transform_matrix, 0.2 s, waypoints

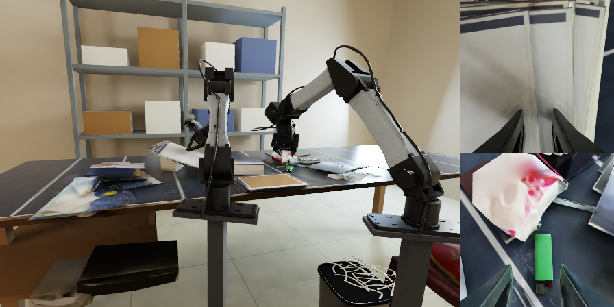R 477 50 78, 65 -11 -75, -17 -99 -1, 45. L 434 455 91, -10 74 -66, 99 15 3, 27. Camera -602 85 275, 97 18 -19, 19 -98 1
right matrix: 0.738 -0.172 0.652 0.477 -0.132 -0.985 -0.110 0.050 0.661 -0.005 -0.750 0.078; gripper: 0.045
left matrix: -0.121 0.988 -0.097 0.434 0.652 0.153 0.743 0.455 0.749 0.026 -0.663 0.091; gripper: 0.027

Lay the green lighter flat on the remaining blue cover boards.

right matrix: 0.766 -0.163 0.622 0.477 -0.116 -0.987 -0.116 0.049 0.632 0.016 -0.775 0.056; gripper: 0.046
left matrix: -0.111 0.988 -0.107 0.432 0.661 0.154 0.735 0.455 0.742 0.010 -0.670 0.087; gripper: 0.028
